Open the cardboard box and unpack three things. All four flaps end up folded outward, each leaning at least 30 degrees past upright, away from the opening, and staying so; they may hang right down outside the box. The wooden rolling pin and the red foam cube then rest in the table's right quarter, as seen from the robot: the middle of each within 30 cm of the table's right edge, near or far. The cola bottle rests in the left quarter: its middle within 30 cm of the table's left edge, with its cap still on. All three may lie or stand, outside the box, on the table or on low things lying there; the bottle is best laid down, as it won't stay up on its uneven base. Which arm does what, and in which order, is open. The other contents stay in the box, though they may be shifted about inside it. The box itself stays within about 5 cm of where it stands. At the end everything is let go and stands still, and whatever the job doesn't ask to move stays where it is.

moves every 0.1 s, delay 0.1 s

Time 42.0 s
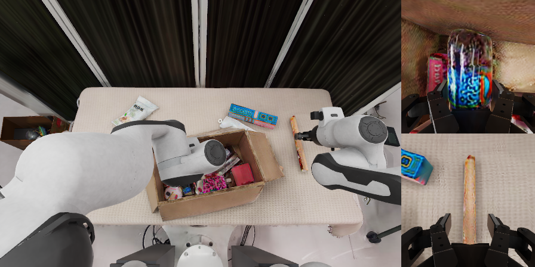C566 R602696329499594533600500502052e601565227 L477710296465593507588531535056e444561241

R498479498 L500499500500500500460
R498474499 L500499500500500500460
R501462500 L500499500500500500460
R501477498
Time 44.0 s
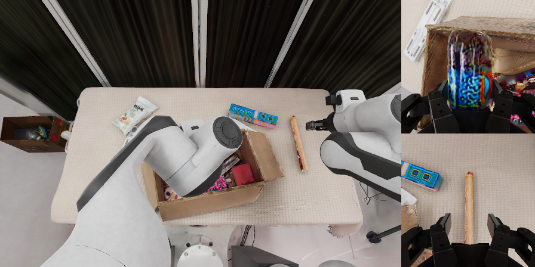C566 R601677329499595532600500502052e594558212 L481674296465593508589530535056e455552201

L499489500
L499489500
L500491500
L499492499
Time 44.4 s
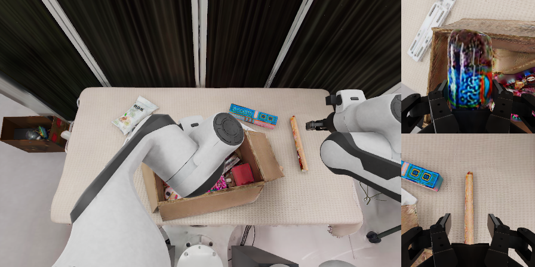C566 R601677329499595532600500502052e594558212 L480671295465593508589530535056e455553198

L499491500
L499490500
L499493500
L499497500
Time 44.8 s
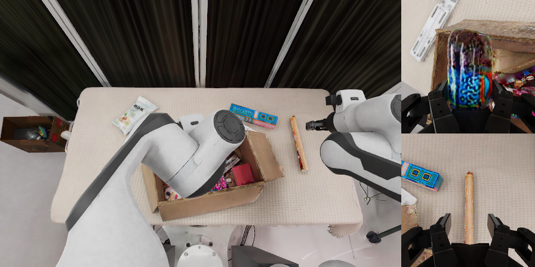C566 R601677329499595532600500502052e594558212 L481668296465593508589530535056e455553196

hold
hold
hold
R489497495497493499533 L487499503
R477495490494486498533 L474499505500502500490
